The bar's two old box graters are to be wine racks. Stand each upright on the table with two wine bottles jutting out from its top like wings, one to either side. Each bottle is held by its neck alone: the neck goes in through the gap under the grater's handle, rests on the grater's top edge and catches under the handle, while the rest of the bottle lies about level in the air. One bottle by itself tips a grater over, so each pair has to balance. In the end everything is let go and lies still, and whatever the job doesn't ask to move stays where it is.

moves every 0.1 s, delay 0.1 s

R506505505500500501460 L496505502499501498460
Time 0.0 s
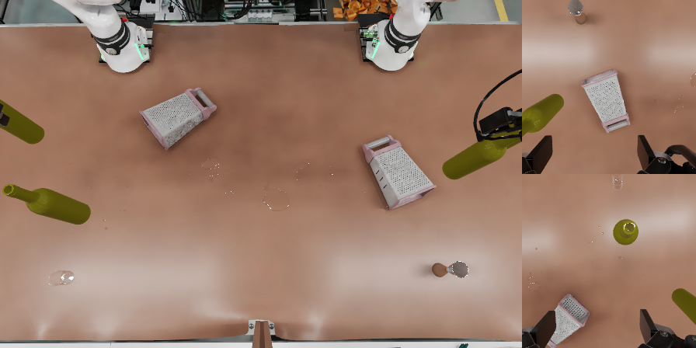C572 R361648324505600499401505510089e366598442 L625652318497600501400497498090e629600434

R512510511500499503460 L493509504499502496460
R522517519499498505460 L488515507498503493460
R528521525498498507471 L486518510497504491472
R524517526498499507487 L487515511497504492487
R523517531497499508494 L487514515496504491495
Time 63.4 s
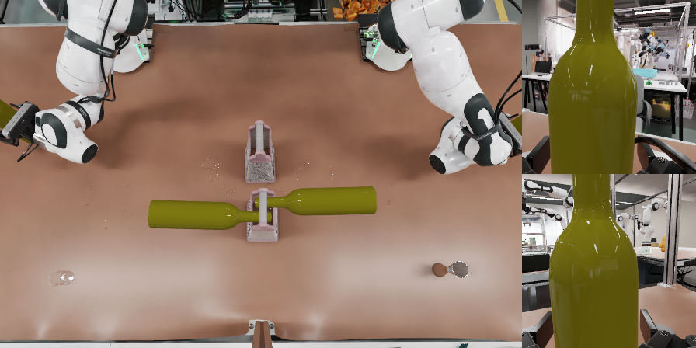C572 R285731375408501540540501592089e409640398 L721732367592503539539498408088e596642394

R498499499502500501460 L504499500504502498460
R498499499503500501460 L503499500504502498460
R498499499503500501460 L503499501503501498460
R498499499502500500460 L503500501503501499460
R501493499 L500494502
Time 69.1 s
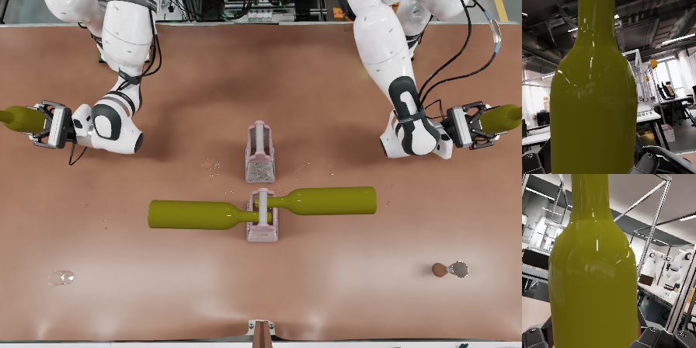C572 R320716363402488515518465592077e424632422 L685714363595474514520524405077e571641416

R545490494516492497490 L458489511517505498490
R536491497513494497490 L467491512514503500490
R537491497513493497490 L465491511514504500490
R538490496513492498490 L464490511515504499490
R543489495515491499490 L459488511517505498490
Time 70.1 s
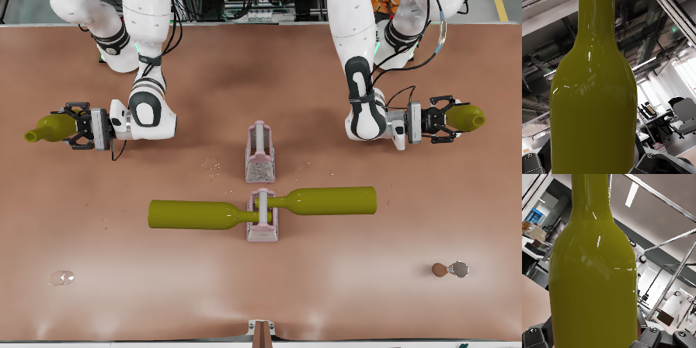C572 R347711354402482487500442581077e425627434 L656707362591460489510548413077e563638433

R546486495515488502490 L456487510519507497490
R543487496515488503490 L459488509519507497490
R542487496515488504490 L460488509519507496490
R541486496515487504490 L461487508519508496490
R536487498514488504490 L465488508518507496490
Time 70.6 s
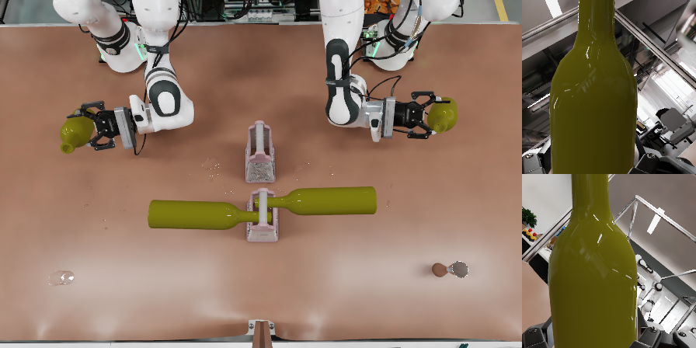C572 R364708349408479467491430571077e425624440 L638704360585456470505562422077e563634443

R536486499514488505490 L465488508519507495490
R535486500514487506490 L464488507520508495490
R530488502513489506490 L469489507518507495490
R531488502514488507490 L468489507519507495490
R533487502515487508490e473473508 L466488506519508494490e533461510
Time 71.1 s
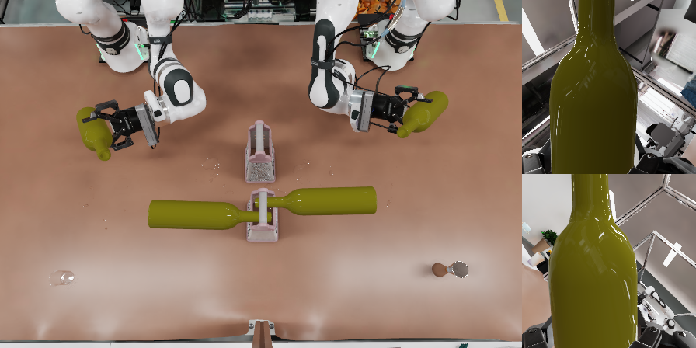C572 R378704344418475449487421560077e424622445 L621700359576455453502574433077e565628450

R527488503513489507490e472474505 L473490506517507495490e532463506
R528487503513488508490 L472489505518508494490
R530486501514487509490 L470488503520509493490
R523487503512489507490 L478489504517506494490
R526486504513488509490 L475489504518508493490
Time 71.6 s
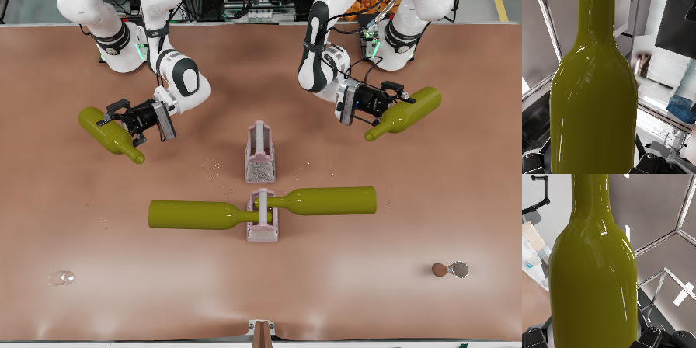C572 R392701340432473432488413547077e421618448 L607697356563457436503584446077e571621454

R530485503514487511490 L471489503520509492490
R535484501516485514490 L466488500522512489490
R536483500516485515490 L465488500522513489490
R535483500517485515490 L467489500523513489490
R533483500517485515490e440464494 L471490499523512488490
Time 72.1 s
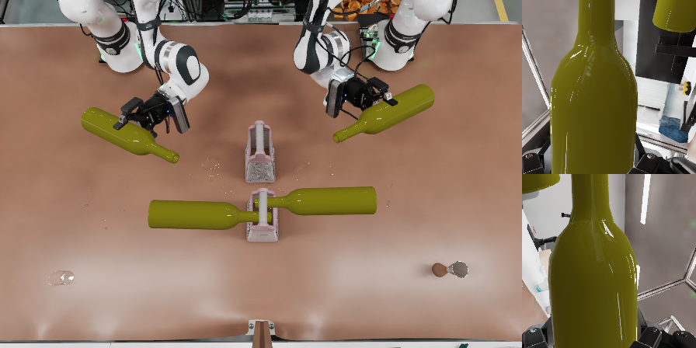C572 R408697336454472416498405532077e414613449 L590693352544462419509592462077e581612455

R531484500517485515490 L475491497523512488490
R530485500518486515490 L477493496523512488490
R529485500518487515490 L478495495524512488490
R530487500519487516490 L478496495524511487490
R531487500519487516490 L478497495524511487490
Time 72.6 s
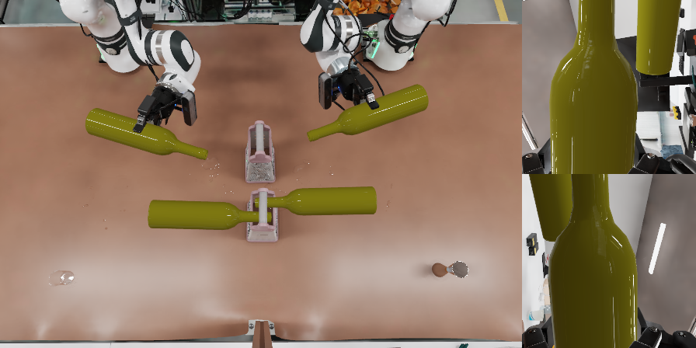C572 R423692332479479405517403518077e399605447 L576689347522474406523595479077e601602451

R531487500518487516490 L477497495523511487490
R533489501517488515490 L475498495521510489490
R535491501516489513490 L473498496519509490490
R537494502513492510490 L469501498515508493490
R538496501510493508490 L467502499512506494490
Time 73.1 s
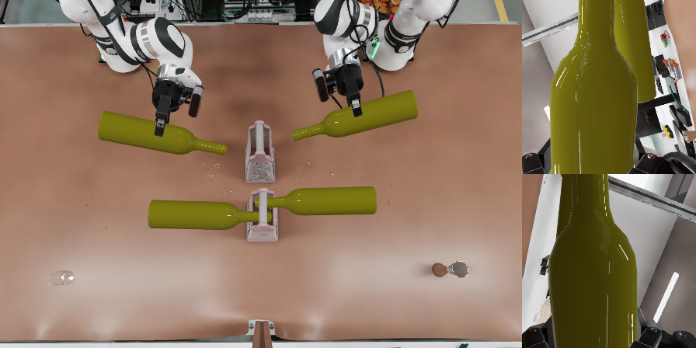C572 R436690331497494400535407504077e383599443 L566689344507493400536593496077e621597446

R531494500506496505490 L472501499508504496490
R532495500503497503490 L472501499505503497490e489500506
R530497501502498502490 L473502500503502498490
R529500501 L473505500502501497490
R526501500 L478506499502500497490
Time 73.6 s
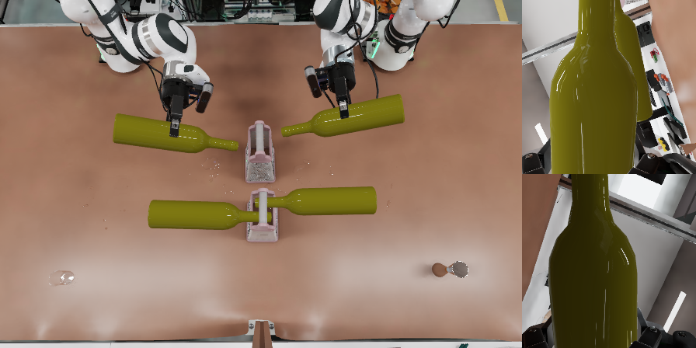C572 R445691331503500400539408501077e383599444 L558690344501498400538593499077e622597446

R523502500 L481507499
R521502500 L484506499
R519501501 L486506499
R518501501 L486505500502498502490
R515500501 L488504500502498502490
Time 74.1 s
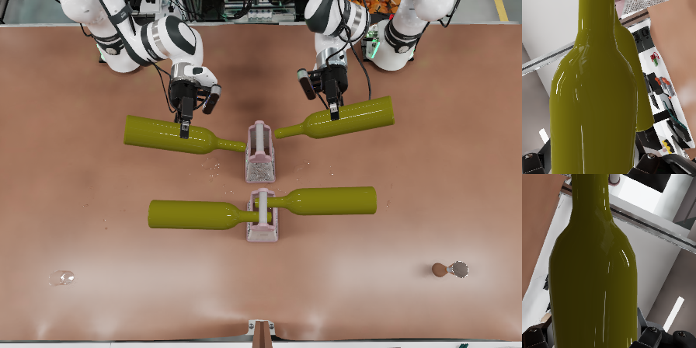C572 R450693330503499400541409502077e390601445 L553693343501498400541591498077e615598447

R514500501 L488504501502498502490
R514501501 L488505501502498502490
R512500501 L490505502502498502490
R510499502 L492503502502498502490
R508498502 L493502502502498502490
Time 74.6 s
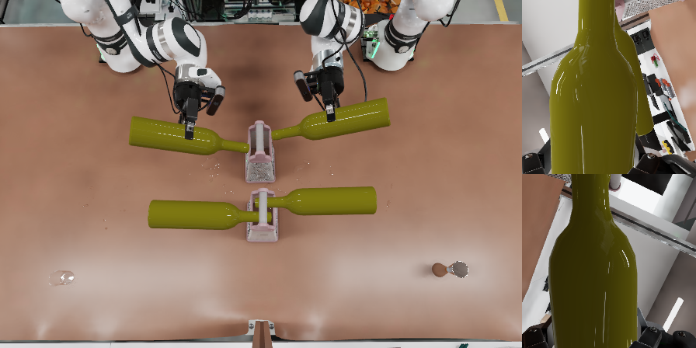C572 R452694330503499400542409502077e393602446 L551694343501497400540591498077e611599448

R507497502501502498490 L494502502503498502490
R507497502501502497490 L495501502503498502490
R507497502501502497490 L495501502503498502490
R507497502 L495500502
R505498501 L497499501
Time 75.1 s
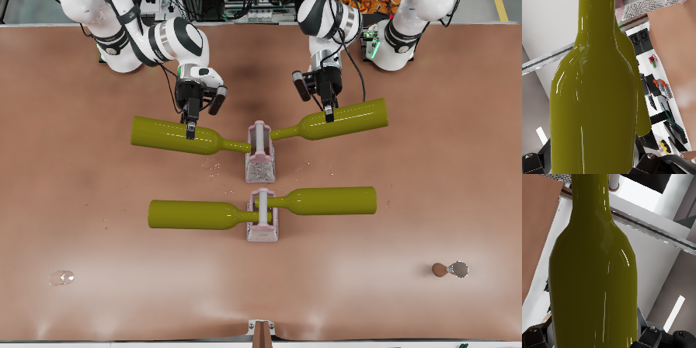C572 R453694331502500400540408501077e394602447 L550694343502499400539592500077e610599448

hold
hold
hold
hold
hold
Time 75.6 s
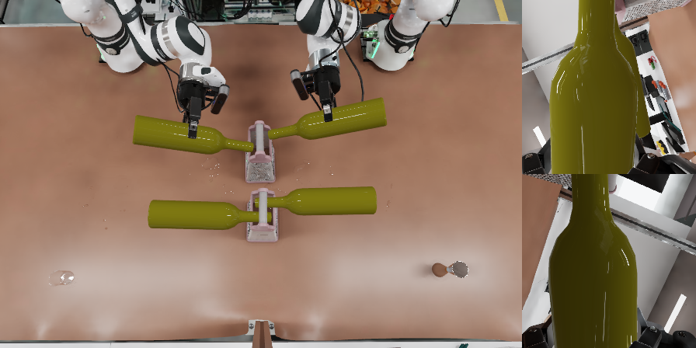C572 R454694331502500400539408501077e395602447 L550694343503500400538592501077e610599449

hold
R500501500 L500501500
R500502500 L498502500
R502505501 L496505501500501499490
R504507502500500501490 L493506501
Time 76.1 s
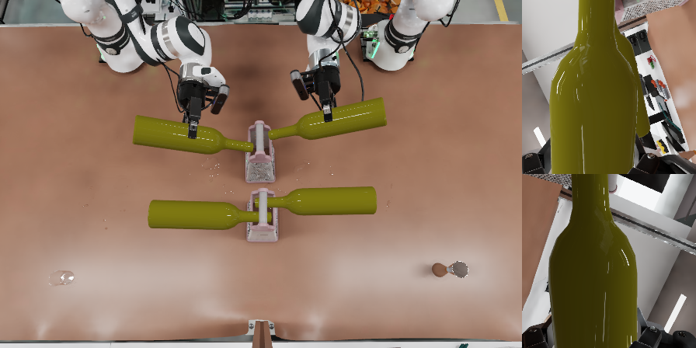C572 R454694331501500400539408501077e395603447 L550695344503500400539592501077e609599449

R505509502 L491507501
R506509503 L489508501
R506509502 L488509501
R506508501 L489509501
R506508500 L490509500
